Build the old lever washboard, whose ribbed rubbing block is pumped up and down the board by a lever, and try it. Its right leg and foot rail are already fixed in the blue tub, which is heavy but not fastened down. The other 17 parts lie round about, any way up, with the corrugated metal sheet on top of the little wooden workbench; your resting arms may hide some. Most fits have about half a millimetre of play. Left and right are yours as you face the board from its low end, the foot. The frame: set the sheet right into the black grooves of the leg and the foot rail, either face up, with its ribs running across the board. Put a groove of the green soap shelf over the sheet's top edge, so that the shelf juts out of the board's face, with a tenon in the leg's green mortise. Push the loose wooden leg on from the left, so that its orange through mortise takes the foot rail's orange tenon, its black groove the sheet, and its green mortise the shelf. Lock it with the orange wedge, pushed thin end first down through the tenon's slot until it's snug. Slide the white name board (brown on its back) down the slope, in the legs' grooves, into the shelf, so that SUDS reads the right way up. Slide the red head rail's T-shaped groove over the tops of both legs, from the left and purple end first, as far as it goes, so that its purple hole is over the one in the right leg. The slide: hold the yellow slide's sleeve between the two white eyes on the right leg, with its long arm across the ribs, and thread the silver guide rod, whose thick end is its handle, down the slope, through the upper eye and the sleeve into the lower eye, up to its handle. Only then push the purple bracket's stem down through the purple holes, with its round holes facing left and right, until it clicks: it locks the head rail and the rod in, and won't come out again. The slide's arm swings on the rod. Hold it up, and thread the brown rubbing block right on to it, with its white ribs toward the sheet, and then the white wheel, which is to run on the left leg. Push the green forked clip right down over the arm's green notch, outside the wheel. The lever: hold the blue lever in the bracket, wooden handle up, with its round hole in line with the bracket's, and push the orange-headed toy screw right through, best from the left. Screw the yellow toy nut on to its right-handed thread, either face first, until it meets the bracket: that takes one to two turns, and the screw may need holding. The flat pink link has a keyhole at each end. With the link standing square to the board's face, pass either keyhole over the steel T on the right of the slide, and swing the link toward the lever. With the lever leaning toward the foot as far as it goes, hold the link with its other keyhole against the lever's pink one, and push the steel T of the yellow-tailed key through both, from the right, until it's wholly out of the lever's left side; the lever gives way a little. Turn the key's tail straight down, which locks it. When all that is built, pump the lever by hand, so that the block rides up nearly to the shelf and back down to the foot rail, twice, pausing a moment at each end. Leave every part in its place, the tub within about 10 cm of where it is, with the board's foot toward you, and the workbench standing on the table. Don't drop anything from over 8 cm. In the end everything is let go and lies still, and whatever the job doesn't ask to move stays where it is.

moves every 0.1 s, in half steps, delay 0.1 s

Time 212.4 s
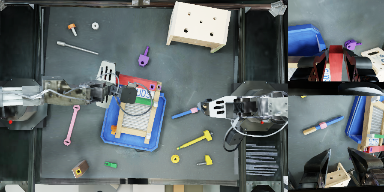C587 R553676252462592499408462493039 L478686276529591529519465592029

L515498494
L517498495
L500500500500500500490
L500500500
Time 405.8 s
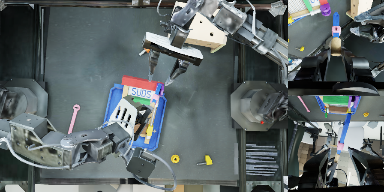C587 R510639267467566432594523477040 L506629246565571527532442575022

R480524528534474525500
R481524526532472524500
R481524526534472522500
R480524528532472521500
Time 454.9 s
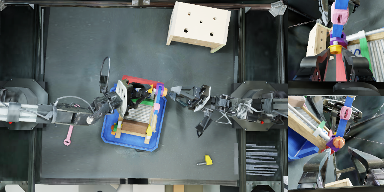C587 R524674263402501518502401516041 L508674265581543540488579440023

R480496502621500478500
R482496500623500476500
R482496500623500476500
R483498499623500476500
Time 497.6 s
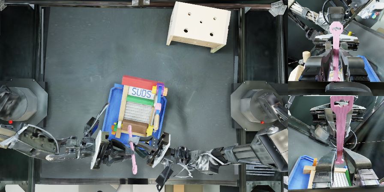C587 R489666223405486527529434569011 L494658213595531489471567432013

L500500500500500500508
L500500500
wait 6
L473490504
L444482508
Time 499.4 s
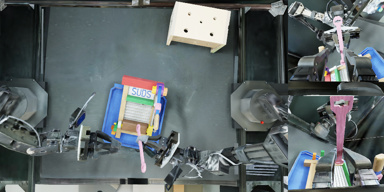C587 R499664223405491529528437573011 L485651221597523494477580445029

R576494495483500489490 L515490533524500489500
R587496491480498489490 L518488538527500489500
R563498489486496491490 L513494529519500492500
R559518491482498488490 L514496530523500493500
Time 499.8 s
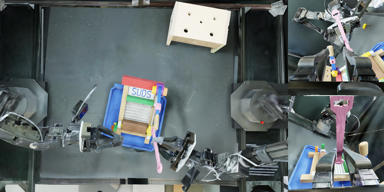C587 R511663222404499529525443579011 L488648226598517496483588456029

R563536495473500483490 L518494535530500491500
R556534492477498484490 L517500532528500492500
R532552490477498484490 L516498534530502491500
R509570495474498484490 L517498532533504491500
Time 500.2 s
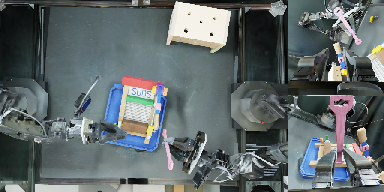C587 R519669222405511529521454586011 L490647230599512497487595471029

R503568497480498486490 L516500528529502493500
R485572503487500487490 L519502531532502493500
R468574507490500487490 L520502529538504492500
R474554507495500491490 L523504535545506493500
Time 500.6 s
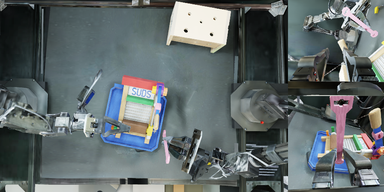C587 R517680222406521528519464591011 L493646235600508496492599490029

R484524500 L523504535546508494500
R495508493 L523506529546510494500
R498504490 L524506525546512494500
R499504492 L524508522546514494500
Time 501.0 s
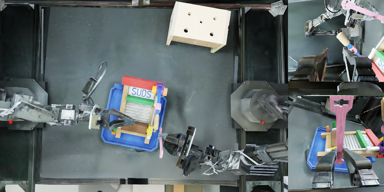C587 R515683223407523528519464591011 L496648240599507492494598518029

R499504492 L524510522545514495500
R499502494 L523514519542516496500
R499500494 L523518516542518499500
L519524515541518500500
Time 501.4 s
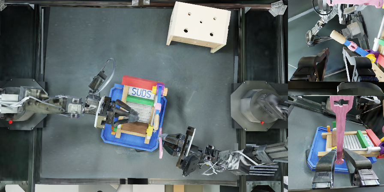C587 R515684223407523528518464592011 L499652243598510483499590543029

L517526514541520500500
L516530515540520502500
L514532514540522502500
L511532514537522502500
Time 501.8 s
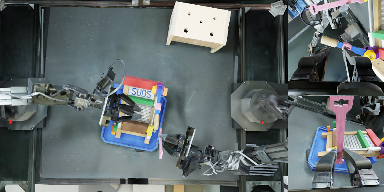C587 R515684222407523528518464592011 L501659245595517474504577564029

L510530513530520501500
L508524512524516502500
L505518512519512502500
L505512512514508501500
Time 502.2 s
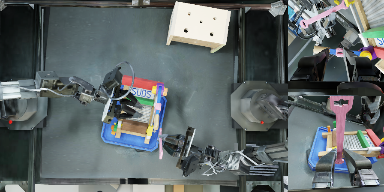C587 R515684222407523527518464592011 L501665246591524466511565575029

L505508512511508499500
L505508509511508499500
L507508511510506500500
L507506511511506499500
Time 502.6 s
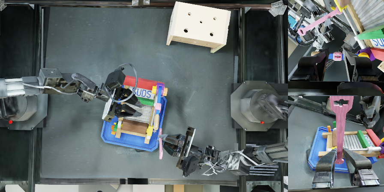C587 R515684222407523527518464592011 L501668246588528463514560579029

L507502511508504499500
L505496509
L505492509
L505492509
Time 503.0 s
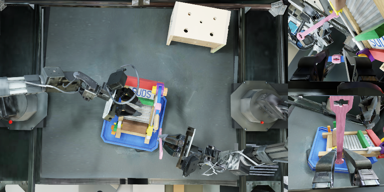C587 R515684222407523527518464592011 L501669246587530461516557581029

L507492511
L507490511
L505494507
L503496503
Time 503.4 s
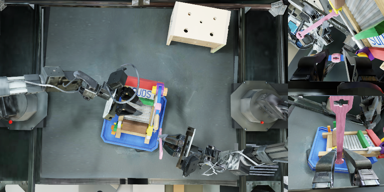C587 R515684222407523527518464592011 L502669247588530462516557581029

hold
hold
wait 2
R494500501498498499490
R490500500
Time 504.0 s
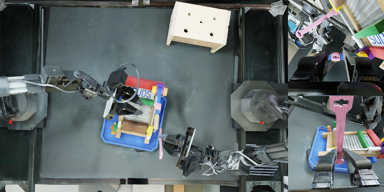C587 R515684222407524527517464592011 L502668247588529462516557581029

R487498503
R485496506
R488498505
R493498505
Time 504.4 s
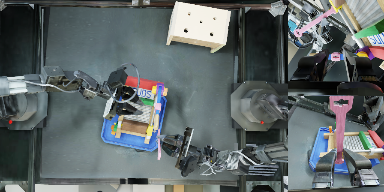C587 R513684222406524526516465592011 L502668247588529462516557581029

R496498505
R497498503
R497498503
R497498503
R499500504
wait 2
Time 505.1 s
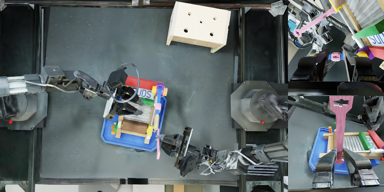C587 R513684222406524526517465592011 L502668247588529462516557581029

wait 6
R497500500
R493500502
R492500504499502502490
R492498504
R489500501
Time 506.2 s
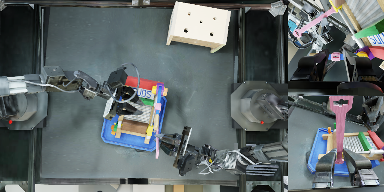C587 R512684223407524527518465592011 L502668247588529462516557581029

R486500501
R487500503
R487500503
R486498501
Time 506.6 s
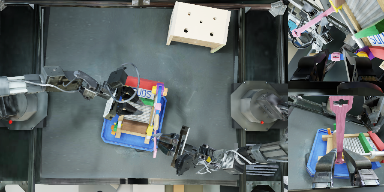C587 R510684223407523527518465592011 L502668247588529462516557581029

R487500503
R493500502
hold
hold
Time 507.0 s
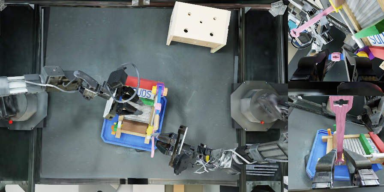C587 R508684223407523527518465592011 L502668247588529462516557581029

hold
R502498504483500502490
R504496511467500506490
R509494518457498511490
R512494517457496514490
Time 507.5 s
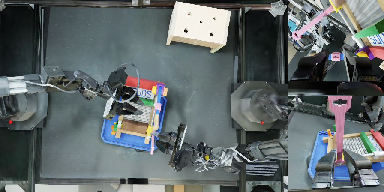C587 R508683225406524524520481596011 L502668247588529462516557581029

R510498519459496513490
R509498518458498510490
R508500519457498509490
R508500519457498509490
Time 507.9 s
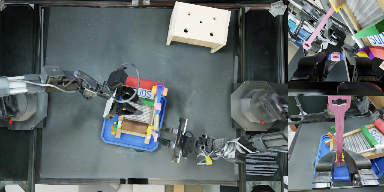C587 R509683228404522517520509598011 L502668247588529462516557581029

R509502518457496509490
R509504520458496507490
R509502520461498507490
R510504519467498506490
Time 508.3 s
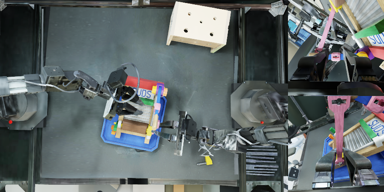C587 R509684231403521510518537591011 L502668247588529462516557581029

R510502516472498506490
R509502518473498504490
R508504519473498501490
R508504519473498501490
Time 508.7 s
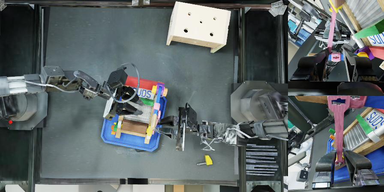C587 R510684233402520505515554583011 L502668247588529462516557581029

R507502514483498499490
R505500512493500499490
R507498511
R505498512
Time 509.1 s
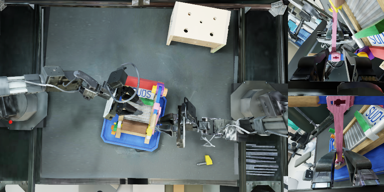C587 R510685233402520502514559579011 L502668247588529462516557581029

R507498511
R507500511
R505500509
R503498505
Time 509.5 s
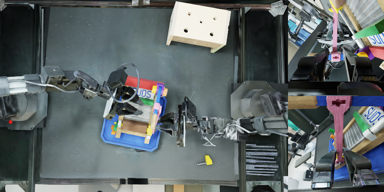C587 R510685234402520503515560579011 L502668247588529462516557581029

hold
hold
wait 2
L523506491
L542512483501498498500
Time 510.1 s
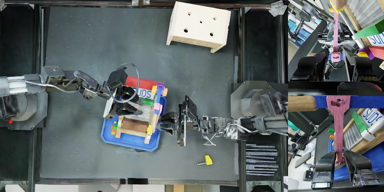C587 R510684235402520503515560578011 L503669248588529463515557581029

L539510480
L536508478
L535506482503500497500
L529504487
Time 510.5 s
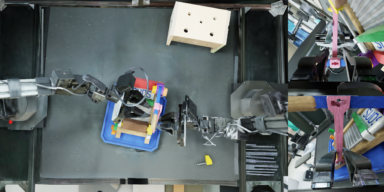C587 R510684235402520503515560578011 L509671245589529464514557581029

L525504485
L524502486
L521502486
L514498489
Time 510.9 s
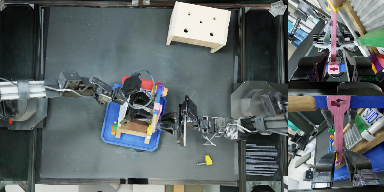C587 R510684235402520503515560578011 L513672244589529464514556581029

L513498490
L513498490
L516500490
L516500487
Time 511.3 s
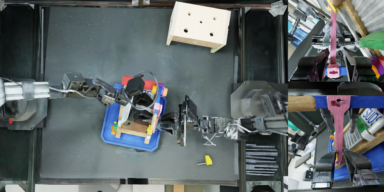C587 R510684235402520503515560578011 L516673243589529464514556581029

L514498489
L509496489
L504494493
L502494494
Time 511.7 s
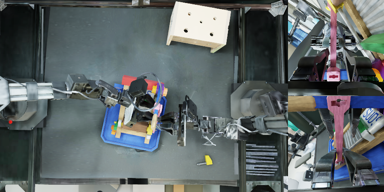C587 R510684235402520503515560578011 L517674242589529464514556581029

L501494496
L502494494
L499496494
L501494496
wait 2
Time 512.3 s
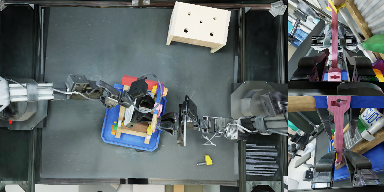C587 R510684235402520503515560578011 L517673241589529464515556582029

hold
hold
L500498500500500500471
L500498500500500500471
L499498502500500500484
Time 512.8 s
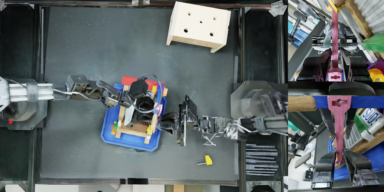C587 R511685235402520503515560578011 L517673241588529463516556582012

L499498502500498500489
L499498502500498500489
L499500502500500500489
hold
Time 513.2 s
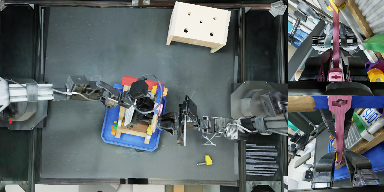C587 R511685235402520503515560578011 L517673241589529464515556582012

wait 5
R500500500500500500514
R500502500500500500513
R500502500500500500510
hold
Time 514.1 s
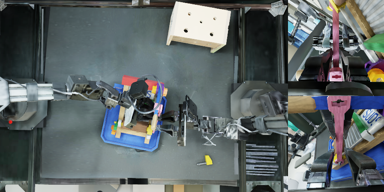C587 R510684235402520503515560578023 L517673241588529463516555582012

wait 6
R529496493
R559488488498496499500
R557484484
R548480464493488499531
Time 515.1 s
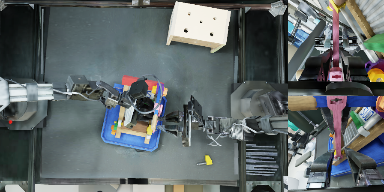C587 R517683234402521502514561578023 L517673241588529463516555582012

R544478446490480497531
R532484451493482496519
R526488443491480495500
R521490430488476493500
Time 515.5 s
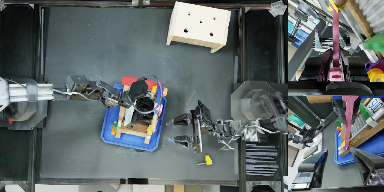C587 R522681226403522492508564576053 L517673241588529463516556582012

R522490425488474493500
R525490422489472491500
R526488418490470490500
R524486424492470491500
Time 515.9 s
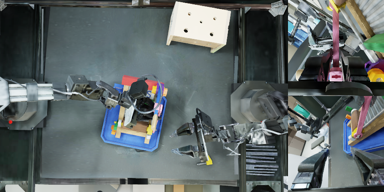C587 R527681214407528475501569572053 L517673241588529463516556582012

R528488422492470491500
R532488420493470489500
R534488424496472489500
R538490425497470487500
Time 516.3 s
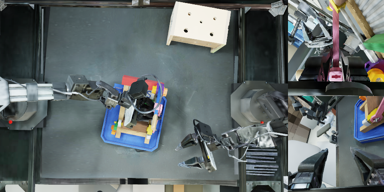C587 R533681202415534459495572569053 L517673241588529463516556582012

R542492426499470486500
R539492434500474487500
R545496436503472487500
R552500437505470484500
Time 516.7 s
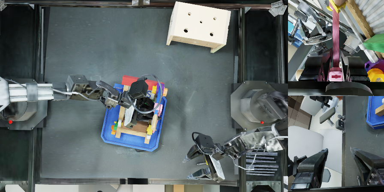C587 R541682191426542447492572569053 L517673241588529463516556582012

R543500447506476487500
R549504452511476486500
R558510452515474481500
R544504461511480486500
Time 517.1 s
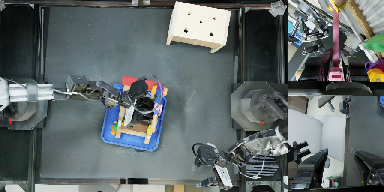C587 R551685184441554440490569572053 L517673241588529463516556582012

R545510470517482485500
R551514475522480482500
R565522478528478479500
R567524485531478478500
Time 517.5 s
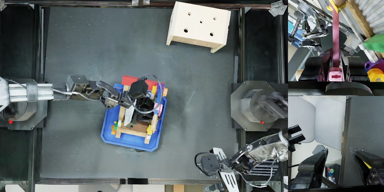C587 R561690181455569443490560580053 L517673241588529463516556582012

R558524498534482481500
R552524509537486484500
R539524522541490487500
R531522528543492491500
